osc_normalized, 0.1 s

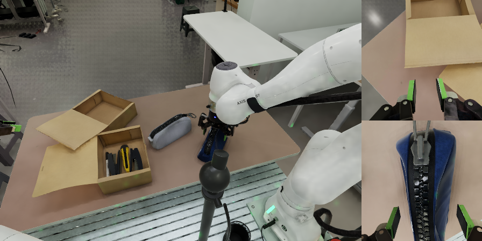R 320 -229 63, 0 0 -100, -66 -75 0, 82. L 462 505 208, 49 -51 -70, -72 -69 0, 31. Camera -216 87 741, 69 -21 -69, -29 -96 0

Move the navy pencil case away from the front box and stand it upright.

[0.000, 0.000, 0.000, 0.000, 0.000, 0.000, -0.02, 0.012, -0.010, -0.062, 0.000, 0.000, 0.000, 0.28]
